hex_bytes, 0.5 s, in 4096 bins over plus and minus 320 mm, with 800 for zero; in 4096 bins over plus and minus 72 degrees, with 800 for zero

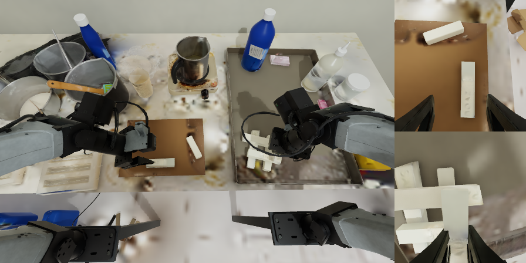R 261 521 184, 11 98 15, 95 -5 -32, 21. L -141 510 168, 63 78 5, 9 -1 -100, 58. Camera 599, 0 91 42, 100 0 0

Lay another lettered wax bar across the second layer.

7FF8028047FE80080AFFF7B880286280580680167E
